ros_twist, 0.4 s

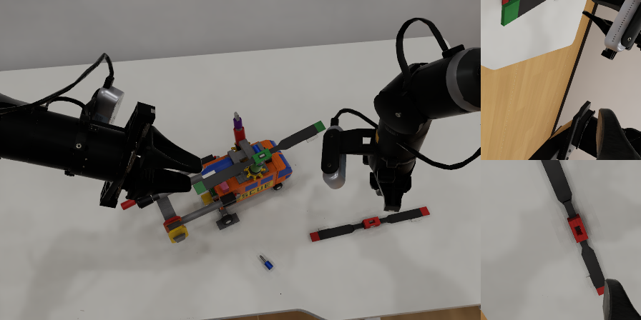R 302 -233 134, 3 -17 -98, 96 -26 7, 24. L 273 61 275, -8 -88 -48, 26 -48 84, 25. Camera 19 24 718, 51 -6 -86, -11 -99 0

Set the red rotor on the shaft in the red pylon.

right_twist: {linear: {x: -0.025, y: -0.053, z: -0.096}, angular: {x: -0.18, y: 0.11, z: 0.56}}
right_gripper: {position: 0.024}
left_twist: {linear: {x: -0.030, y: 0.018, z: 0.020}, angular: {x: 0.11, y: 0.52, z: 0.36}}
left_gripper: {position: 0.030}
